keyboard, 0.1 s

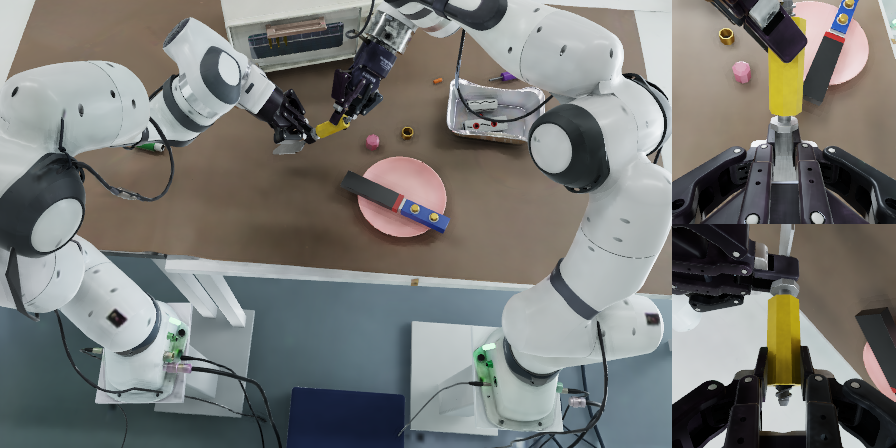R 27 943 619, -49 53 -70, 65 75 11, 26. L -37 996 617, 65 75 -13, -9 -10 -99, 17. Camera 1111, 2 92 38, 100 -2 0

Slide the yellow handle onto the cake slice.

R> x26 L> x17
